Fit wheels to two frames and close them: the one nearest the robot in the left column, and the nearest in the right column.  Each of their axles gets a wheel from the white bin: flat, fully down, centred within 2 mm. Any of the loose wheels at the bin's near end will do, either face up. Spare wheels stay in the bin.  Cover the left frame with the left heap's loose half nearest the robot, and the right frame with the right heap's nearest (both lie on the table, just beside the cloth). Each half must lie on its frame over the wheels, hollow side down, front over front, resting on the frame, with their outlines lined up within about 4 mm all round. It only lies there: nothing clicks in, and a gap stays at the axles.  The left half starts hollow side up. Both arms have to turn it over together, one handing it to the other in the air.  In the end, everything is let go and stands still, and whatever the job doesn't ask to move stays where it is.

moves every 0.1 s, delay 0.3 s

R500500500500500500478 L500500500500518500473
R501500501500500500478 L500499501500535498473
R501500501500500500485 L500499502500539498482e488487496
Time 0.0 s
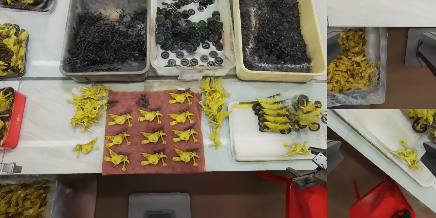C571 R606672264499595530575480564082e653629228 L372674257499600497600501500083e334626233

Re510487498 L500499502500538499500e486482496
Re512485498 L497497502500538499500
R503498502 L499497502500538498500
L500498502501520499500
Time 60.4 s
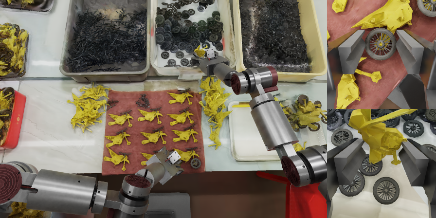C571 R538696377486569571598499520039e577624256 L509704269530593523562500422037e421607250

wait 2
R500501500
R500502500
R499502499
R500501499
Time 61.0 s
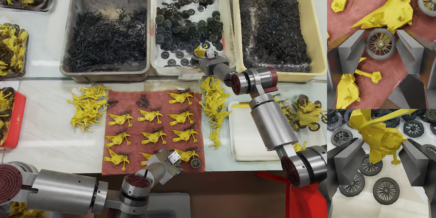C571 R538696377486569571598499520039e577624256 L509705268530593523562500422037e421607250

hold
hold
hold
R500500500
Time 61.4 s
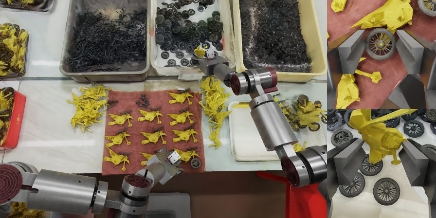C571 R538696377485569571598500520039e577624256 L509705268530593523562500422037e421607250

R500499500
R500496501
R500494501
R500490501
R500489501
R500488502
R500489502
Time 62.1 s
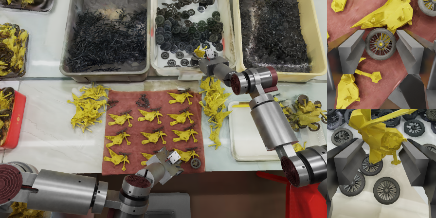C571 R538696376486570570598500521039e577624256 L509705269530593523562500422037e421607250

R501492502
R501497501
hold
hold
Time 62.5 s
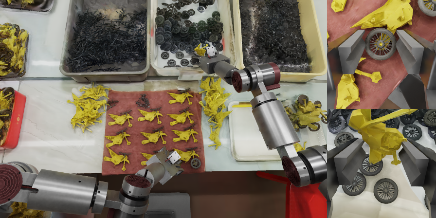C571 R538693376486570570598499521039e577624256 L509705269530593523562500422037e421607250

hold
L500500500500500500515
L500500500500500500515
L500499500500500500511
hold
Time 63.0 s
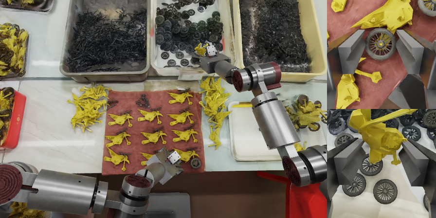C571 R538692376486570570598499521039e578624256 L509705268530593523562500422037e421607250

L500498501
L500497500
L500491500
L500485500
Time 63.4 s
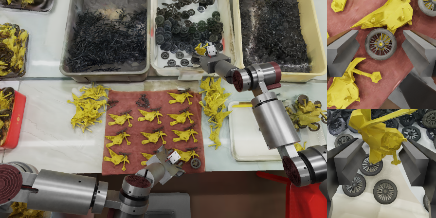C571 R538692377486570570598499521039e578624256 L510705268530593523562500422051e421607250

L500478501
L500474501
L501483501
L501494501
hold
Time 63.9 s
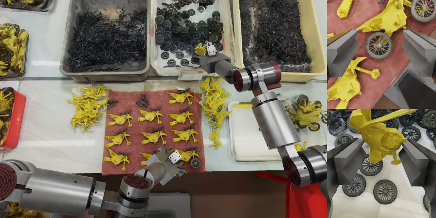C571 R538692377486570570598499521039e578624256 L510698268530593523563499422051e421604250

hold
L498498502498497499500e497499502
L496491509492489495500e487499507
L493480518484479489500e472500514
L488468528478470484500e457500519
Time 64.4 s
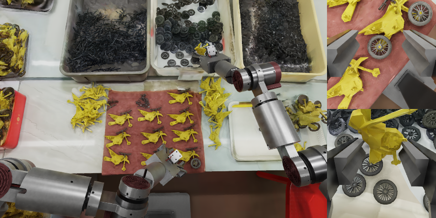C571 R538692377486570570598499521039e578624256 L510695268530593523563499422051e419602251

L484454539473463479500e445500519
L480438550469458474500e434500517
L472422561468457471500e428500511
L461405570467457467500e422500504
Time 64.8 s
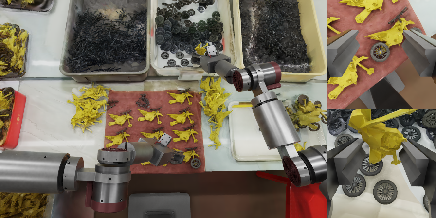C571 R538692377486570570598499521039e578624256 L507684276541590512582469453051e407601256

L448392574468459464500e421500496
L434386573472463463500e424501488
L423386566476468464500e430501482
L418394554480474467500e440500479
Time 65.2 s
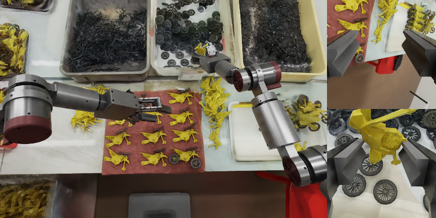C571 R538692377486570570598499521039e578624256 L495649301573568508563428529051e378601260

L423409539486480472500e452500478
L438432525491486479500e465500482
L460460514495492488500e480499488
L484486505498497496500e492499496
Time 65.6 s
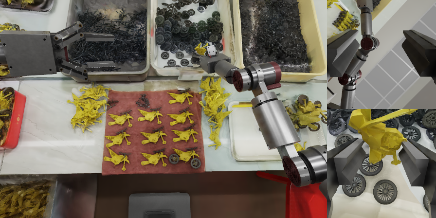C571 R538692377486570570598499521039e578624256 L469608323591534525508428569051e353601254

L496497501
hold
hold
hold
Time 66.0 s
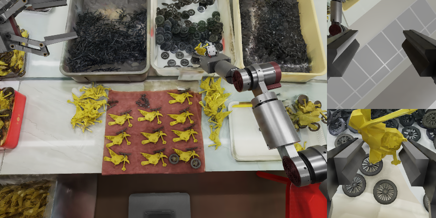C571 R538692377486570570598499521039e578624256 L452588330592518535484435574051e343601249

R492497499499501504490e498500500
R473485495497504513490e494498499
R447468489494508525490e488496499
R423450482490509536490e482493498
R409431474486509544490e478491497
R404412467482508549490e475489496
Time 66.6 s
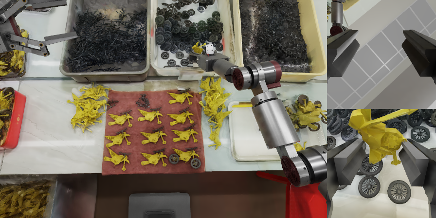C571 R531688375480570568598514515039e576623256 L452588330592518535484435574051e343601249

R409399460480505550490e474488495
R417387453478501550490e475488494
R435388450479497544490e477487494
R452391451481495540490e479488493
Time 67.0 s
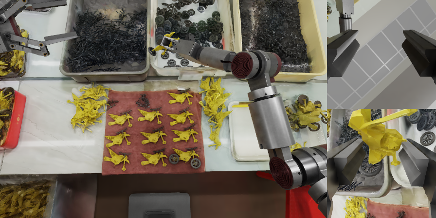C571 R494657363445560558569572491039e567620254 L452588330592518535484435574051e343601249

R469409455484494532490e483491494
R482431465488494523490e487492495
R492457478494496514490e492494497
R497483491498498505490e497498499
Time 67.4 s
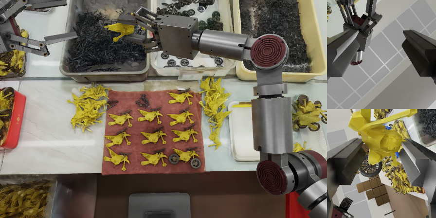C571 R470611344414530541515592464039e559615252 L452588330592518535484435574051e343601249

R499497498
hold
hold
hold
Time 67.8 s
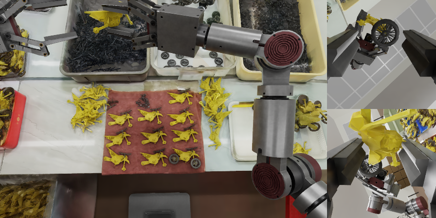C571 R467595336408517535500590457039e555613251 L452588330592518535484435574051e343601249

hold
L506500504e504499503
L516501510e513495508
L519501510e514494509
L511500505e508497505
L503499501
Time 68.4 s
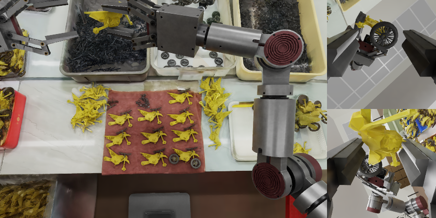C571 R467595336408518535501590457039e555613251 L452589331592518536484436575051e344601249

hold
hold
hold
L501499499501500500479
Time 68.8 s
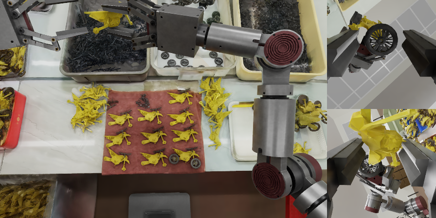C571 R467595336408518535501590457039e555613251 L456589333592518535484436575051e347600251

L501499499500500500479
L500499500500500500487
hold
R501500500 L499500499
R502500500
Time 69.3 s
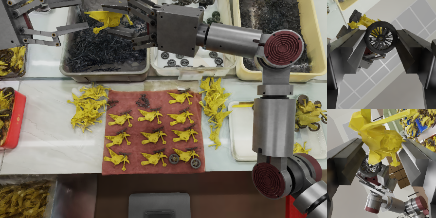C571 R467595336408518535501590456039e555613251 L457588333592518535484435575035e347600251

R502501501e511506504 L498500499500500500507
R502501501e513506505 L497499499
R504501502 L497500499
R503501501 L498500499
R503500502 L497500500
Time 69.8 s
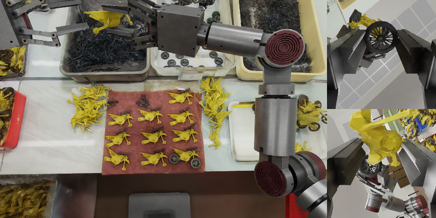C571 R467595335408517534501590457039e557614252 L457588332592518535484435575035e347600251

R503501501 L497499499
R503500501e508503503 L497499499
R502500501e509503504 L497499499
R504501502 L498500499
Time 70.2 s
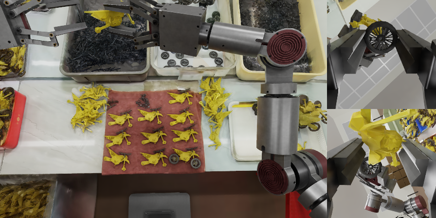C571 R468595336408517535501590457039e559614253 L456588333592518535484435575035e346600251

R502501501
R501501501
hold
hold
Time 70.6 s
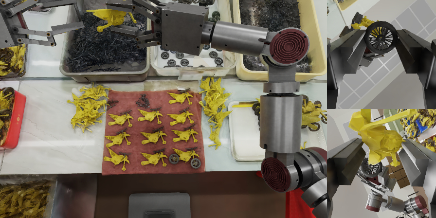C571 R469595337408517535500590457039e561615254 L455588333592518536484435574035e346599251

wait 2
R501503502501501499490e500501500
R503512508503502496490e502502500
R506526516506503491490e505502502
R512537525510504487490e507503502
R517548531512505483490e509504503
R524559536514505479490e511505503
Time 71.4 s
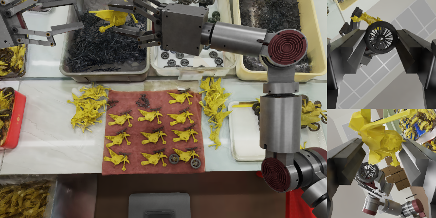C571 R470598339409520537503592460039e562616254 L455587333592518536484435574035e346599251

R532565539516504475490e513505503
R540569539516504472490e514506503
R548571539518503469490e515507503
R557573538518501465490e517507503
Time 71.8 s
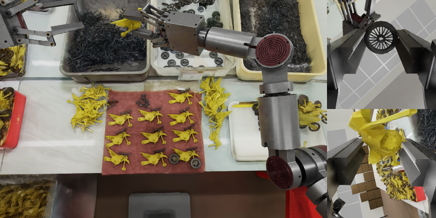C571 R478619352419534548528594479039e566618255 L455587333592518536484435574035e346599251

R563570535517498464490e517505503
R568564532517496463490e517506503
R572562528515496462490e518507502
R571554524513494463490e516506502
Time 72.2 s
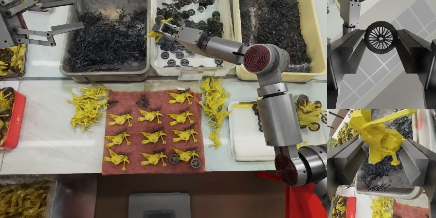C571 R495646367439551561564577500039e572620256 L455587333592518536484435574035e346599251

R569546520512492464490e516505501
R566539516510492466490e516506501
R561533512508492469490e514505500
R551525508506493474490e513504500
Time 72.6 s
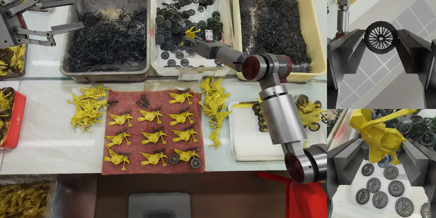C571 R524672380466562571594528521039e578622257 L455587333592518536484435574035e346599251

R542521506504494479490e511503500
R531514504503495484490e507502500
R518507502502498491490e504502500
R507503501501499497490e501500500
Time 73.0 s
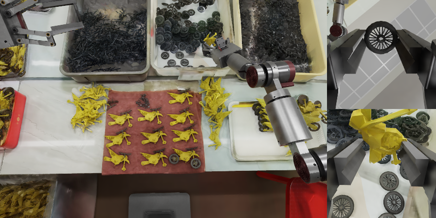C571 R550687386487563577591477534039e584624257 L455587333592518536484435574035e346599251

hold
hold
hold
hold
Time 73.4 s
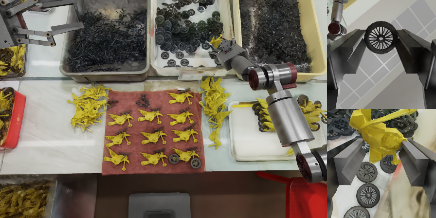C571 R557690387491562578587466537039e586625257 L455587333592518536484435574035e346599251

L509513494500502504500e503500502
L531548476499508513500e514501507
L555593450499517525500e528503513
L562628424499525535500e542504518
L537583447499516523500e528503511
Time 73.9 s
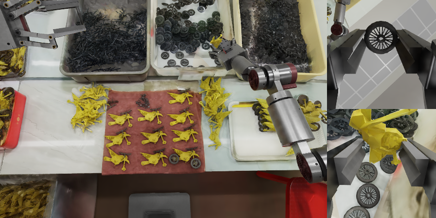C571 R557690387491562578587466537039e586625257 L457592330592522533489434575035e348600251

L525587439501519525500e533505510
L516632409505530540500e551507512
L509589434503521527500e537505508
L492577441506522526500e538506504
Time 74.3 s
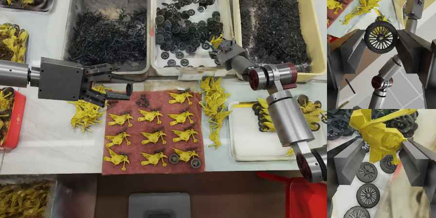C571 R557690387491562578587466537039e586625257 L476634306581558508535441572035e360601257

L472599428510531537500e553508503
L463594427512535539500e561509499
L462566452513531531500e552508495
L470541472511524523500e539507494
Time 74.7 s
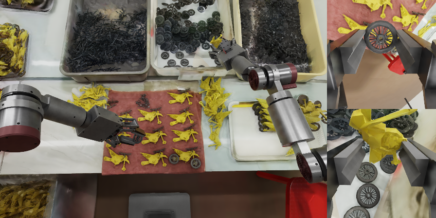C571 R557690387491562578587466537039e586625257 L477670282552585493575459552035e375603260

L482521486507514513500e524504495
L494507494503506505500e509501498
L498502499
hold
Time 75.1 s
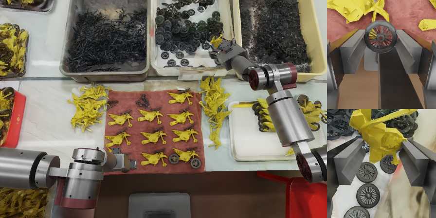C571 R557690387491562578587466537039e586625257 L462701258502600497600498507035e396606259

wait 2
R501502499
R501503498 L499501500
R500504498
R500503498 L499502501
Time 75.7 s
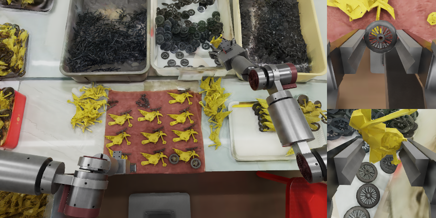C571 R557690386491562578587466537039e586625257 L460702258499600499600501504035e398607258

R500503499 L499502500
R500503499
R500501499 L499501501
R500502499 L499501501
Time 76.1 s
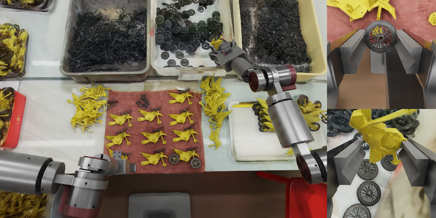C571 R557691386491562578587466537039e587626257 L460703258499600499600501504035e398607258

R500502499 L499501500
R500503499 L499502500
R500503498 L499502500
R500502498 L499501500
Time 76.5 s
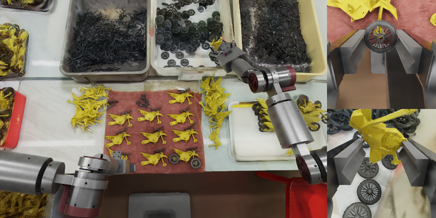C571 R557692385491562578587466537039e587627256 L460703258498600499600502504035e398607258

R500503499 L499501501
R500503499 L499501501
R500502499 L499501500
hold
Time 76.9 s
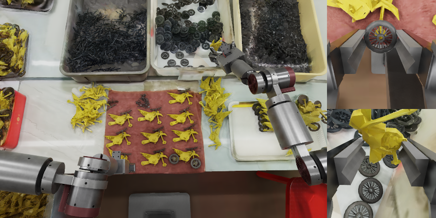C571 R557693385491562578587466537039e588628256 L459703258498600499600502504035e398607258

hold
hold
hold
R498498500
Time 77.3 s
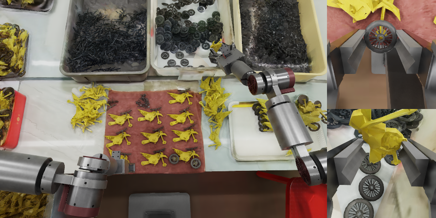C571 R557694384491562578587466537039e588628256 L459704258498600499600502504035e398608258

R497496500
R498497500
hold
hold
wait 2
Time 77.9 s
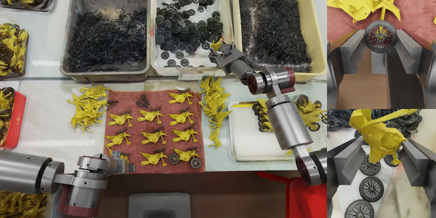C571 R557693385491562578587466537039e588628256 L459704258498600499600502504035e398608258

R499500499
hold
hold
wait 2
R500502500 L500501500
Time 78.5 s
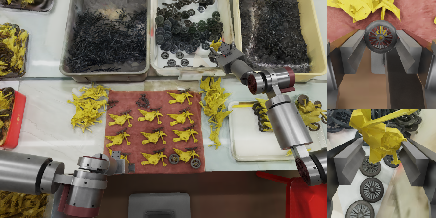C571 R557693385491562578587466536039e588628256 L459704258498600499600502504035e398608258

R500503500 L500502501
R500502500 L500502500
R500502500 L500502500
R499503500 L501502500
R499502499
R499501500 L500501500
L500502500
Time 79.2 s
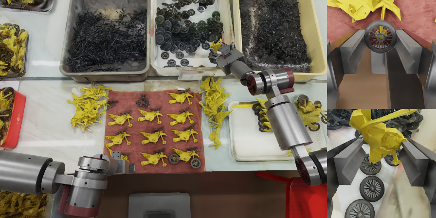C571 R557694385492562578587466537039e587628256 L459704258498600499600502504035e398608258

R500502500
R499502500 L500502500
R499502499
R499502499 L500502500
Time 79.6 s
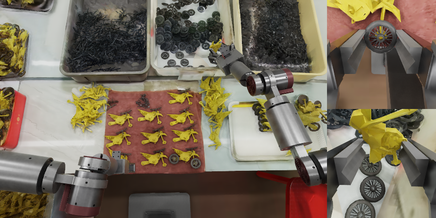C571 R557695385492562578587466537039e587628256 L459705258498600499600502504035e398608258

R500503499 L500502500
R500502499 L500502500
R500502499 L500502500
R500502499
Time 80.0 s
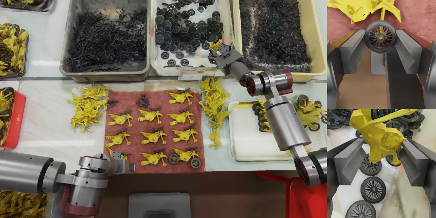C571 R557695385491562578587466537039e587628256 L459706258498600499600502504035e398609258

hold
hold
hold
R500500500
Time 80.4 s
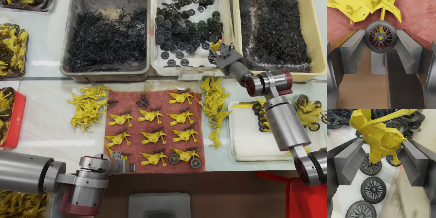C571 R557695385491561579587466536039e587629255 L459706258498600499600502504035e398609258

R500499500
R500496500
R500493501
R500491501
R500489502
R501488502
R500487502
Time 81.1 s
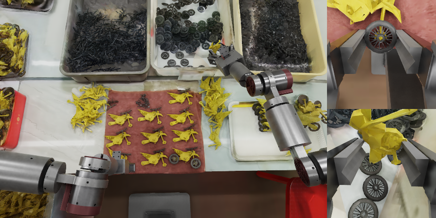C571 R556695384491562578587466537039e587629255 L459706258498600499600502504035e398609258

R501492502
R500497501
hold
hold
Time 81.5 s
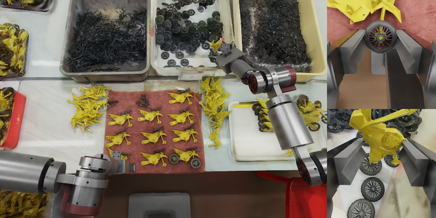C571 R557692384491563577587466537039e588629256 L459706258498600499600502504035e398609258

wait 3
L500500500500500500517
L500499500500500500517
L500499500500500500512
hold
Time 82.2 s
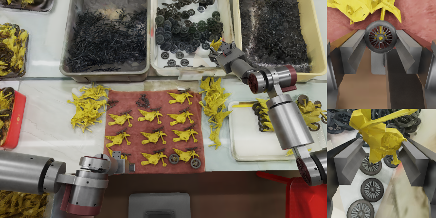C571 R556691384491563578587466537039e588629256 L459706258498600499600502504037e398609258

L500498500
L500496500
L500491500
L500485500
